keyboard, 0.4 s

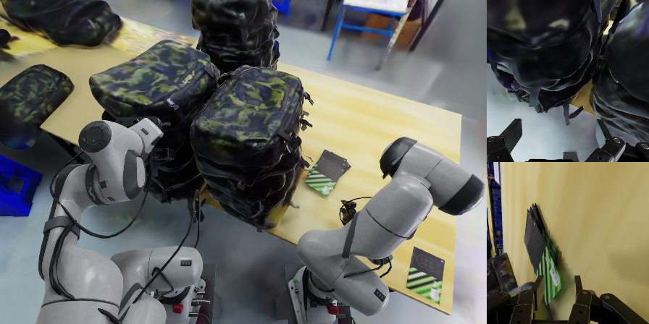R 466 1171 478, -5 58 82, 0 82 -58, 40. L -293 730 473, 3 90 44, 100 -3 0, 88. Camera 1250, -1 85 53, 100 1 0

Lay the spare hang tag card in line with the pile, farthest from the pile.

R> a24 f7 w33 e1
